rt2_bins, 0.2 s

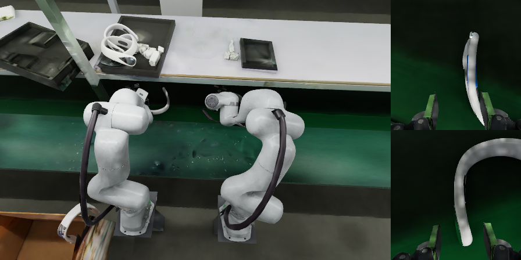R 672 -161 89, 58 -16 -80, -29 -96 -1, 54. L 636 367 103, 60 22 -77, 37 -93 2, 54. Camera -171 -46 1211, 49 2 -87, 5 -100 1

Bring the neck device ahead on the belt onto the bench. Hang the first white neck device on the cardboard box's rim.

0 128 128 128 128 128 128 98 127 128 128 128 128 128 98
